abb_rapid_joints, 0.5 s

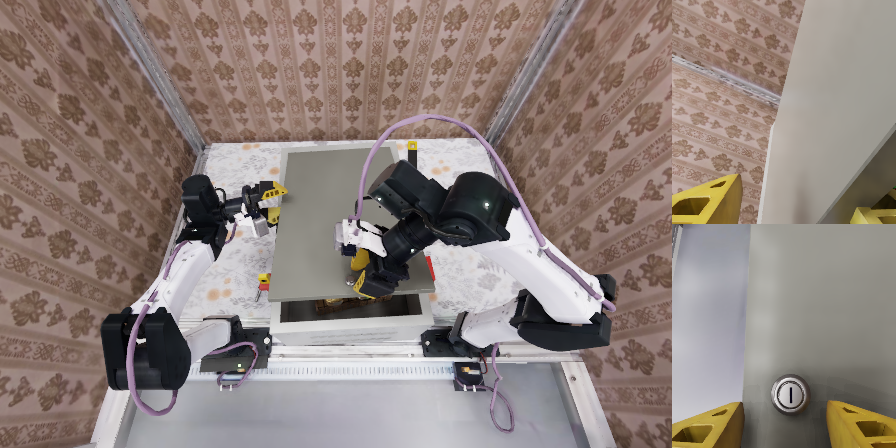R joints 58 83 111 -90 -31 -21, 67 -22 351, -24 61 -76, 97 6 -25, 41. L joints -3 67 42 17 76 71, 281 144 284, 25 -97 -4, -47 -8 -88, 43. Camera -108 3 845, 50 3 -87, 0 -100 -3
T_ROB_R: MoveAbsJ [58.5,82.9,111.1,-90.0,-30.5,-20.7], vmax, fine, tool0;
T_ROB_R: g_MoveTo 40.8;
T_ROB_L: MoveAbsJ [-2.8,67.0,41.6,16.6,75.8,70.6], vmax, fine, tool0;
T_ROB_L: g_MoveTo 42.6;

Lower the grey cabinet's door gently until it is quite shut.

T_ROB_R: MoveAbsJ [59.5,80.8,105.7,-84.3,-29.8,-18.9], vmax, fine, tool0;
T_ROB_R: g_MoveTo 40.5;
T_ROB_L: MoveAbsJ [-2.8,67.0,41.6,16.5,75.8,70.7], vmax, fine, tool0;
T_ROB_L: g_MoveTo 42.0;
